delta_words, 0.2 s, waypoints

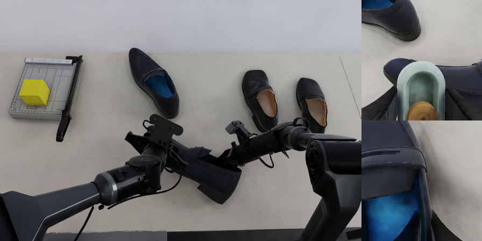R 135 815 287, -78 61 -14, 50 75 44, 7. L -26 713 308, 11 77 63, 88 21 -42, 42. Camera 859, 3 88 47, 100 -4 0

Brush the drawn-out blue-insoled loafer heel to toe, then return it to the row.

R close 7 L right 28 near 28 tipaway 2 cw 3 tipleft 1 close 42
